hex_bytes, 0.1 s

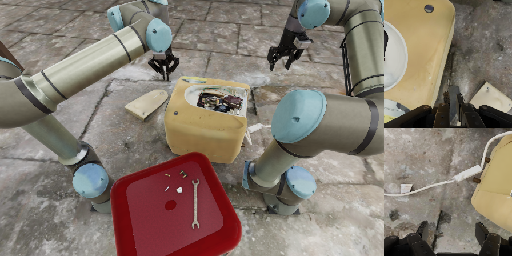R 387 489 717, 0 100 -1, -99 0 -15, 70. L -119 506 682, 0 100 0, -100 0 -2, 12. Camera 888, -1 79 61, 100 1 0

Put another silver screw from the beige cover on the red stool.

80080080080080080032D7CD82A8027FE8027E8DD1
